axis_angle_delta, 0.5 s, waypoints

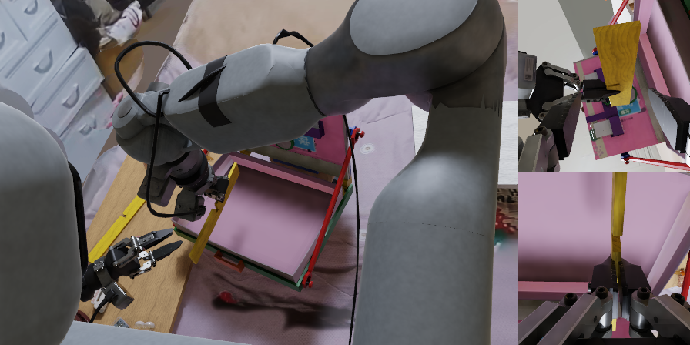R 439 108 254, 34 6 -94, 18 97 12, 6. L 341 181 255, 59 -81 -3, 16 15 -98, 57. Camera 1 -193 860, 61 29 -74, 19 -96 -22

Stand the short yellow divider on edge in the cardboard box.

right position: 5.2 -3.6 -2.2; rotation: -0.32 0.73 -0.60 10.3; gripper: 0.0
left position: 0.1 0.2 0.0; rotation: 0.70 0.43 0.57 0.1; gripper: 5.7
